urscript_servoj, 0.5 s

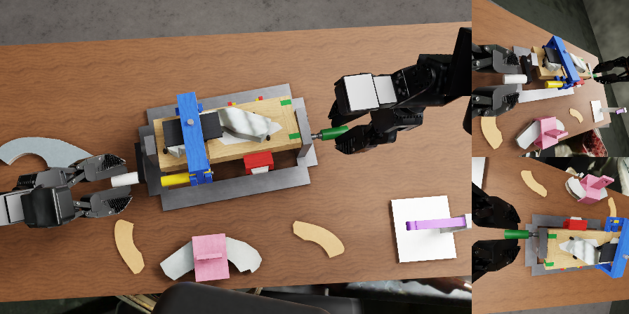R joints -125 -56 145 -115 -49 16 39, 385 -184 336, -5 42 -90, 99 13 0, 18. L joints 87 87 59 -134 30 9 -27, 322 175 345, 26 -68 -68, -96 -12 -26, 19. Camera 163 0 1266, 20 -1 -98, -6 -100 0
servoj([-2.1778, -0.9812, 2.5288, -2.0087, -0.8627, 0.2770, 0.6837]) # right
rq_move(200) # right
servoj([1.5193, 1.5122, 1.0317, -2.3360, 0.5309, 0.1484, -0.4766]) # left
rq_move(196) # left

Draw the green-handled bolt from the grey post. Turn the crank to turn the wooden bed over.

rq_move(223) # right
servoj([1.5330, 1.5309, 1.0150, -2.3146, 0.5150, 0.1256, -0.4402]) # left
rq_move(238) # left
